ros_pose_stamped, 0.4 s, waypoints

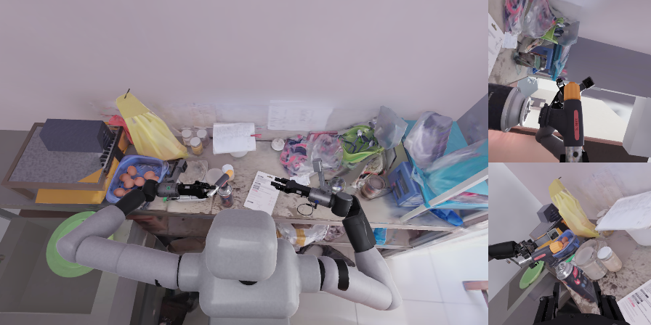R 355 -105 247, 39 91 -15, 65 -39 -65, 44. L 313 146 256, -2 -100 7, 23 6 97, 22. Camera -84 -4 1178, 49 3 -87, 2 -100 -2
right_pose: {position: {x: 0.3545, y: -0.1049, z: 0.2474}, orientation: {x: -0.740, y: -0.169, z: -0.384, w: 0.525}}
right_gripper: {position: 0.0443}
left_pose: {position: {x: 0.3125, y: 0.1455, z: 0.2565}, orientation: {x: 0.679, y: 0.072, z: -0.093, w: 0.725}}
left_gripper: {position: 0.0215}

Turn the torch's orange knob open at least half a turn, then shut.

right_pose: {position: {x: 0.3545, y: -0.1051, z: 0.2476}, orientation: {x: -0.740, y: -0.175, z: -0.386, w: 0.523}}
right_gripper: {position: 0.0458}
left_pose: {position: {x: 0.3149, y: 0.1446, z: 0.2499}, orientation: {x: 0.679, y: 0.074, z: -0.094, w: 0.724}}
left_gripper: {position: 0.0000}
